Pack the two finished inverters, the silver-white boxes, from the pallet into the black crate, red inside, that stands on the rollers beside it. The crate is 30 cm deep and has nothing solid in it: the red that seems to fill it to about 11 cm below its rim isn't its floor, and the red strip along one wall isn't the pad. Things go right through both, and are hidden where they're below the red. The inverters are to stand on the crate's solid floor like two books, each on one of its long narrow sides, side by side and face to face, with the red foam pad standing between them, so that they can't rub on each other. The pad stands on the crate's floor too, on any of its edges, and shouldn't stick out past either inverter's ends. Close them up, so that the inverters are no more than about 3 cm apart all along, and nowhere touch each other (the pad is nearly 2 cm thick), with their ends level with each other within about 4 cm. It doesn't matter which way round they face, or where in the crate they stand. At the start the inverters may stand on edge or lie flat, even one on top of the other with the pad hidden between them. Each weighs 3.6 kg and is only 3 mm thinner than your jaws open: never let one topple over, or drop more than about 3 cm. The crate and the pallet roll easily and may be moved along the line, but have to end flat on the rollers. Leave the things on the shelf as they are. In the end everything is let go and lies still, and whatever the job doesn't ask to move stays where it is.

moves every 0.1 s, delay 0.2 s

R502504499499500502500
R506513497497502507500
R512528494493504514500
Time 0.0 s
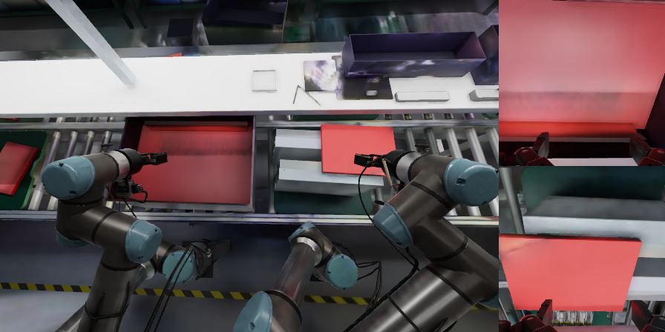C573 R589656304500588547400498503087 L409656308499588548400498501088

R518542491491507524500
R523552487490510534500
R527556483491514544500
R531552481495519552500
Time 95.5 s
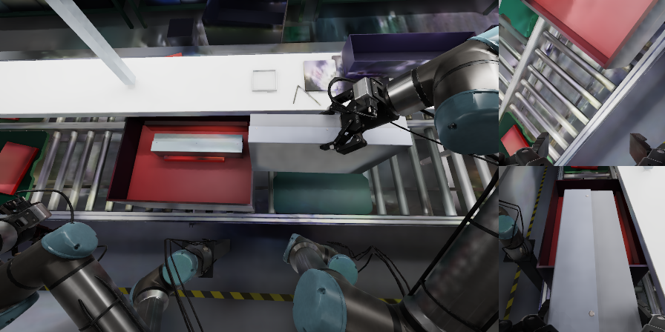C573 R539623309441581501504502600086 L339648257463588529550545426088

R475491496
R474492496
R473493496
R473494496
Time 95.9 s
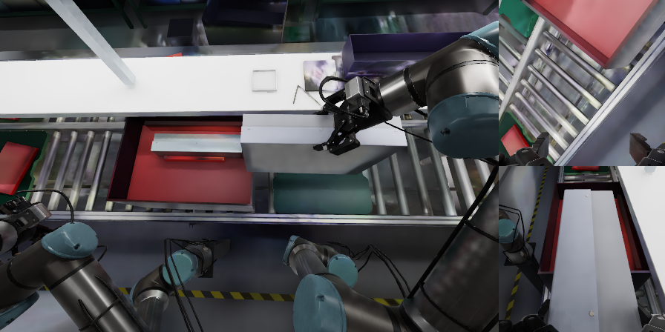C573 R534622308441581501504502600086 L339648257463588529550545426088

R472495496
R474495497
R474495497
R474495497
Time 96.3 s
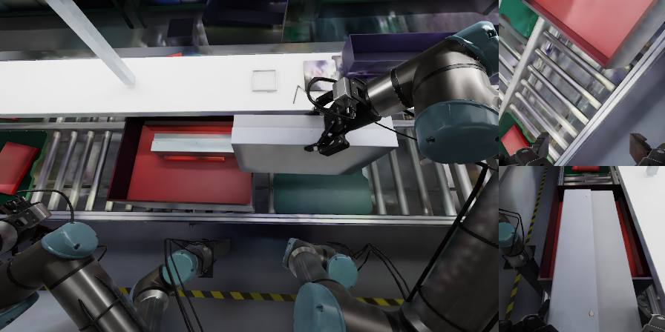C573 R528621307441581501504502600086 L339648257463588529550545426088

R473495497
R473496497
R472496497
R472496496
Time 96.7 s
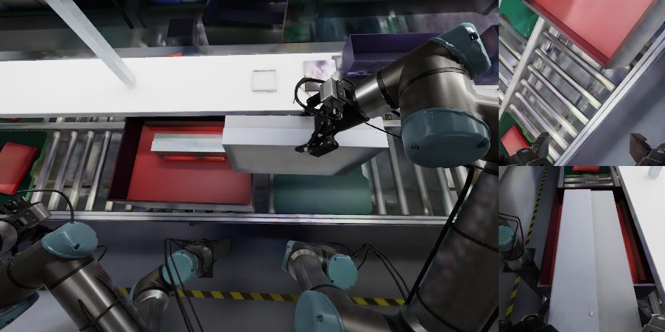C573 R523621306441581501504502600086 L339648257463588529550545426088

R472495496
R474495496
R474495497
R474495497
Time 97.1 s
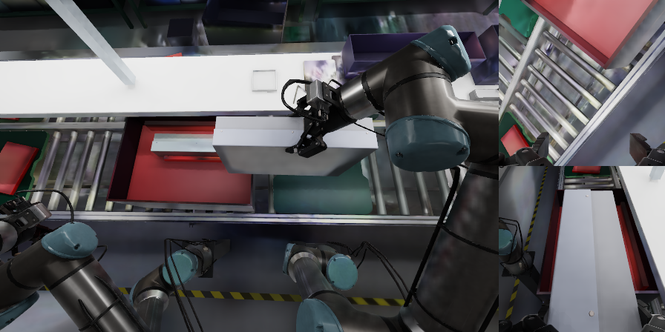C573 R517621306441581501504502600086 L339648257463588529550545426088

R474495497
R473495497
R473495497
R473495497
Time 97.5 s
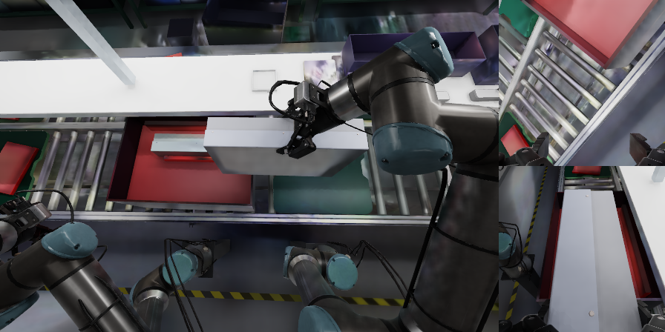C573 R511621305442581501504502600086 L339648257463588529550545426088

R473496497
R474496497
R474496497
R474496497
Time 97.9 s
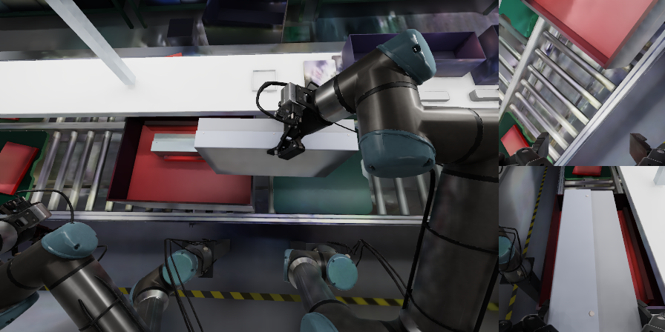C573 R505621305442581501504501600086 L339648257463588529550545426088

R473496497
R473495497
R473495497
R473495497
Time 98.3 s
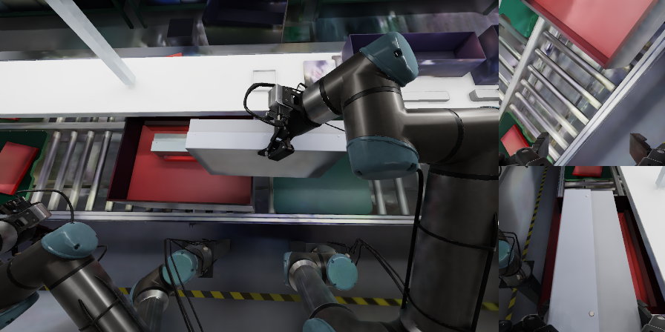C573 R499621304442581501504501600086 L339648257463588529550545426088

R473495497
R474496497
R474496497
R474496497
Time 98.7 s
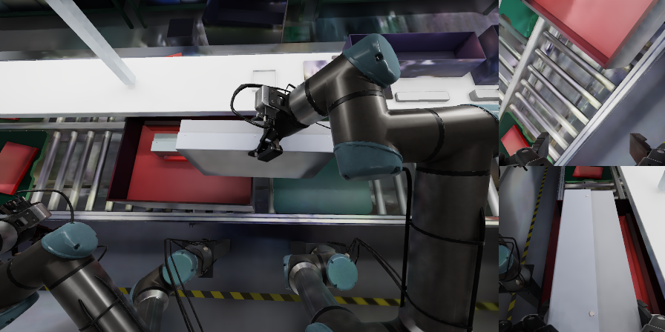C573 R493621304441581501504501600086 L339648257463588529550545426088

R474496497
R474495497
R474495497
R474495497
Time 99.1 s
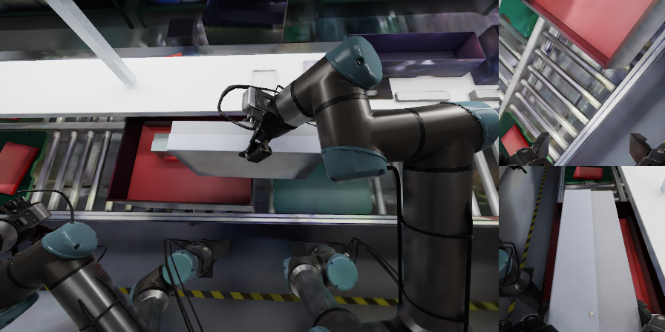C573 R487621303442581501504501600086 L339648257463588529550545426088

R473495497
R475494497
R474494497
R475493497
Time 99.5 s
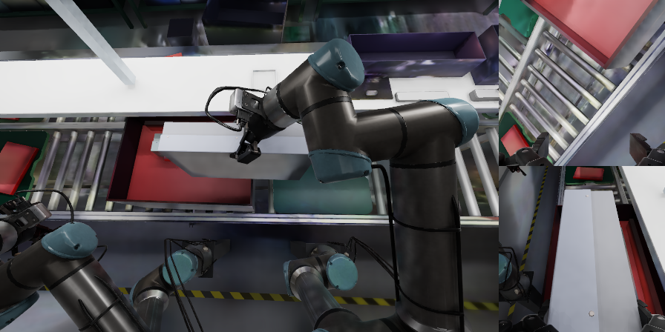C573 R482622303442581501504502600086 L339648257463588529550545426088

R474493497
R474493497
R474493497
R473493497
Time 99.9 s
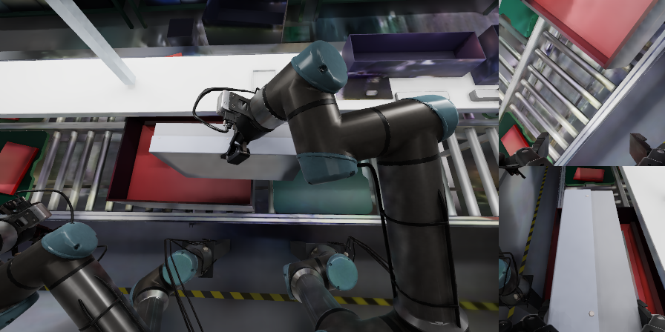C573 R476622302442581501504502600086 L339648257463588529550545426088

R473493497
R474493497
R475493497
R475493497
